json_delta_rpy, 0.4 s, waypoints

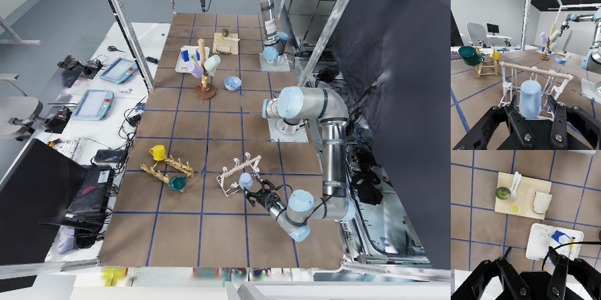R 633 -583 305, -1 1 -100, -17 99 1, 83. L 299 838 150, 50 -75 -43, -78 -61 16, 72. Camera 447 1137 1015, -2 -49 -87, -100 -1 3

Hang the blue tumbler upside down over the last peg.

{"right": {"position": {"x": 0.1, "y": 0.1, "z": -0.1}, "rotation": {"roll": 0.0, "pitch": -0.1, "yaw": 0.0}, "grip": 0.96}, "left": {"position": {"x": 22.1, "y": -36.7, "z": -17.9}, "rotation": {"roll": 0.0, "pitch": 0.0, "yaw": 0.5}, "grip": 0.92}}
